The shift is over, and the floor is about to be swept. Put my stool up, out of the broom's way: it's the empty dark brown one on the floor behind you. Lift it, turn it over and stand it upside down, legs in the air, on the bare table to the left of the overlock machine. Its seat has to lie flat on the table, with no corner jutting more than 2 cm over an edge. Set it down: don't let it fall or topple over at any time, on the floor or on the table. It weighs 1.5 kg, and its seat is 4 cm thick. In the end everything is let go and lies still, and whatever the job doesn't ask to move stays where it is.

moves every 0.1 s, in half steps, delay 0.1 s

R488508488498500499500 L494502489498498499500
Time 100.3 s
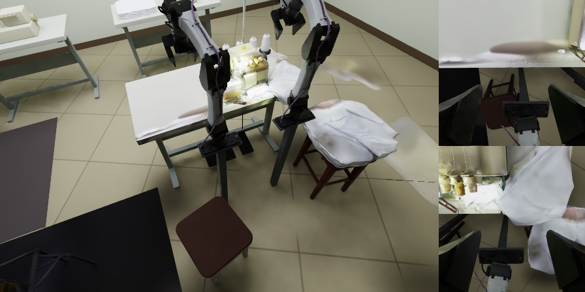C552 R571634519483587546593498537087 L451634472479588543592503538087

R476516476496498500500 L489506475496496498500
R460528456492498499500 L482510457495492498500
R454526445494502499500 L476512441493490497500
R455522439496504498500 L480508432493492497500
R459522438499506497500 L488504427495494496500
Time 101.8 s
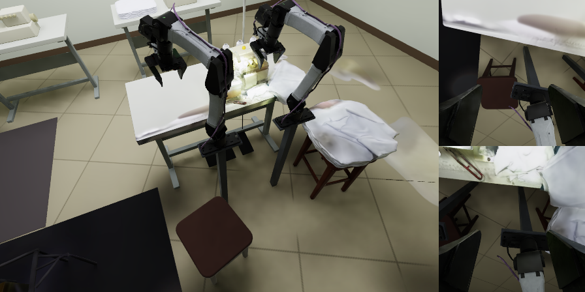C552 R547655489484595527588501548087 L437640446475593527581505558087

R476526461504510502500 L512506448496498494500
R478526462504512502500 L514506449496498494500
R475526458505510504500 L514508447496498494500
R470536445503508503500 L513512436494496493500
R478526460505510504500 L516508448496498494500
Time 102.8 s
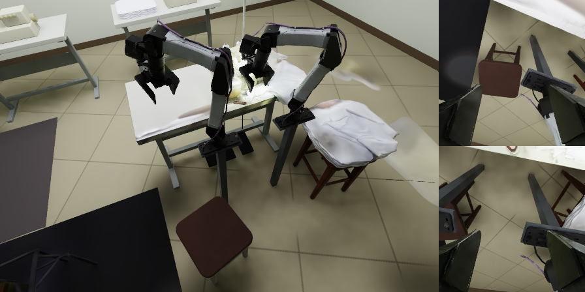C552 R535670465484597520584502554087 L432645424474595517572507569087

R477522453506510507500 L521508448497498492500
R475532437506506507500 L522512440495496491500
R483524455504508506500 L524510456497500492500
R482526457506512507500 L523508458497500492500
R480528452506510507500 L524506451497498492500
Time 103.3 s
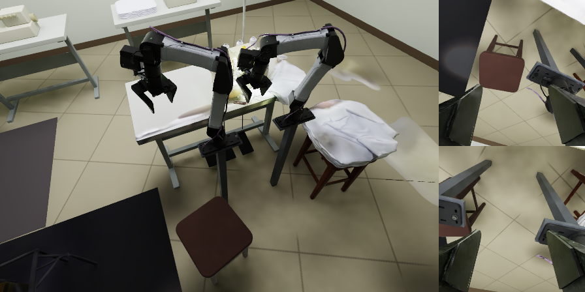C552 R530675453481596519583505556087 L431647414475596512567508573087

R478536436506506507500 L523510442497496492500
R483528455505508504500 L526508457498498490500
R484528456506512507500 L527510459498500490500
R484528452507512510500 L525510454498500490500
R485536434507508510500 L527514444497496488500
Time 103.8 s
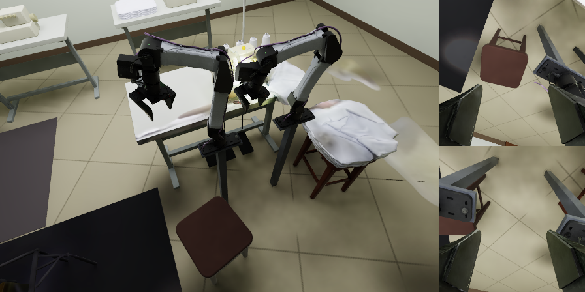C552 R527680440478596519581508558087 L431648404475596508563510577087

R487528455505510509500 L525512458499498488500
R486528457504512511500 L524512460498500486500
R486530452505512513500 L526516455498498486500
R489538436507508514500 L529516445498496484500
R490532454506508511500 L528514456498498486500
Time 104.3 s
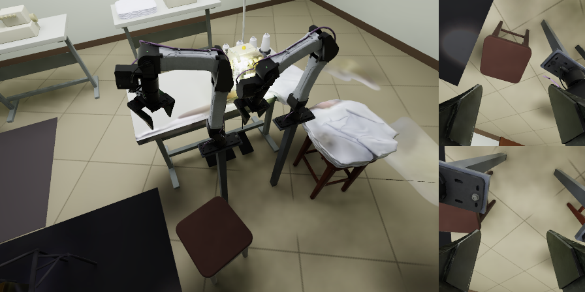C552 R526686426473595518580511560087 L432650394476597504558511581087

R488530458505510513500 L527514457498500486500
R485532454506510516500 L531514455498498486500
R489540441505508518500 L534514443498496486500
R491534455504508515500 L530514456498498486500
R488532458505510518500 L530514456499500487500
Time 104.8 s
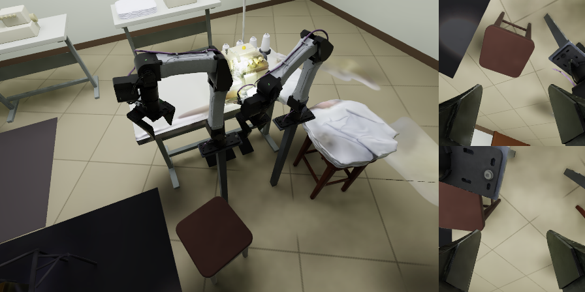C552 R525694412468593517577515562087 L435651383479598501552511585087

R484532452504510521500 L529514454499498487500
R487542440506508522500 L532514442499496487500
R488534458505510519500 L527512457499498487500
R483534460504510521500 L526508457498500490500
R483536455503510523500 L528506451498498490500
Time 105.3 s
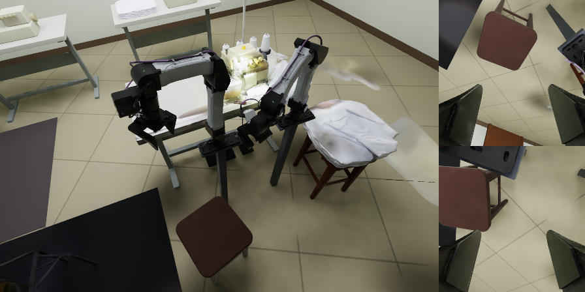C552 R525701399461590517575521562087 L438654374484599499548509587087

R484544443504508526500 L531506439497496492500
R484534456503508523500 L524506451499498493500
R477530457499508526500 L520502450495500496500
R472530450498508530500 L520500445495500498500
R474542440500506530500 L523500434495496498500
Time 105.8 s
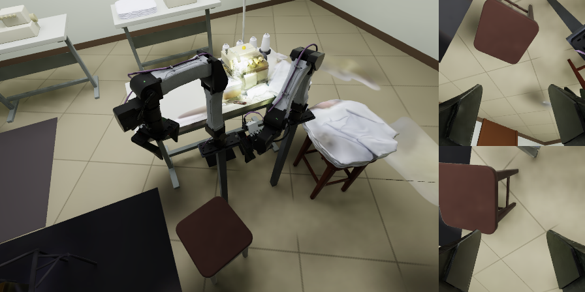C552 R525710389453586517573528562087 L443657365488599499544507590087

R477532453499506526500 L517500446
R468528449494508528500 L518500444495500498500
R461528444491508531500 L521500442495500498500
R463544436493506532500 L529502430493496497500
R470534450494506528500 L520500443495498498500
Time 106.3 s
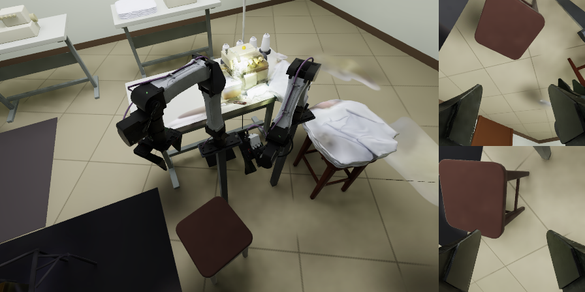C552 R524721379444581516569535563087 L447659355489599497539507592087

R466534454492508527500 L523502442494500499500
R461536454491508531500 L527502440494500499500
R458552451491508531500 L533504429492496499500
R469540462492506527500 L523502442494498499500
R465540465491508526500 L523502442494500499500
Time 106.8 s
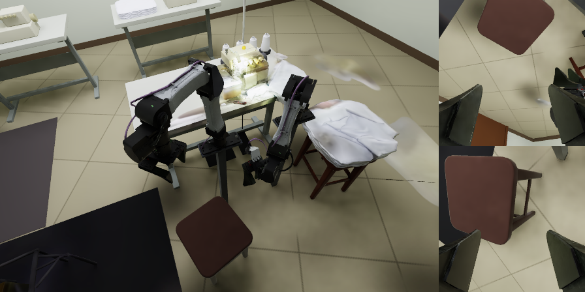C552 R521734371437576514566543562087 L453661344490599494534509594087

R459542464488508527500 L529502439494498499500
R455558463487508529500 L538506429494496499500
R466546474490508524500 L529504443495498498500
R465546476489508526500 L529506443494500499500
R460546472483508528500 L534504438492500499500
